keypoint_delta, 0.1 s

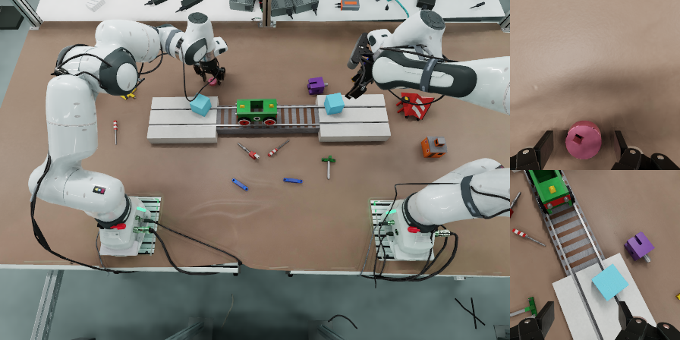R 323 893 651, -28 95 12, 41 0 91, 73. L -217 1144 881, 0 100 0, 96 0 -29, 68. Camera 1157, -2 93 36, 100 2 0

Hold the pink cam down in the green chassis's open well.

R500500500502500504498500496 L499499499462500512539500488
